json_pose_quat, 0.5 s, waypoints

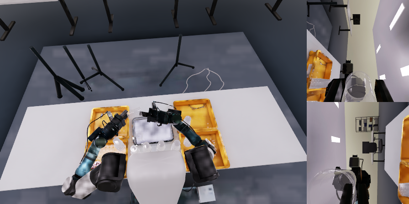R 371 70 346, 25 97 9, -2 10 -100, 8. L 363 170 379, 74 -68 0, 0 0 100, 48. Camera -145 6 1334, 52 -2 -85, -9 -100 -2
{"right": {"position": [0.371, 0.070, 0.346], "rotation": [0.734, -0.668, 0.100, -0.074], "gripper": 0.008}, "left": {"position": [0.363, 0.170, 0.379], "rotation": [0.648, 0.648, 0.283, 0.285], "gripper": 0.048}}

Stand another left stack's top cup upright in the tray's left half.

{"right": {"position": [0.374, 0.061, 0.344], "rotation": [0.727, -0.676, 0.097, -0.074], "gripper": 0.006}, "left": {"position": [0.360, 0.187, 0.377], "rotation": [0.646, 0.660, 0.271, 0.272]}}
